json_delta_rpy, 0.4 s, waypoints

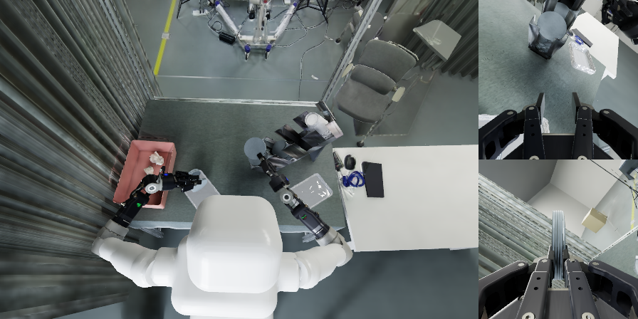R 444 -127 335, 83 55 15, 39 -36 -85, 11. L 373 152 226, 24 -88 -40, -77 -42 48, 38. Camera -15 -25 1223, 44 -1 -90, 1 -100 2

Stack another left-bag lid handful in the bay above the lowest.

{"right": {"position": {"x": 27.9, "y": -32.6, "z": -16.9}, "rotation": {"roll": -5.1, "pitch": 2.1, "yaw": -8.8}, "grip": 0.00}, "left": {"position": {"x": 6.2, "y": 48.0, "z": -54.4}, "rotation": {"roll": 13.1, "pitch": -8.8, "yaw": 2.7}, "grip": 0.44}}
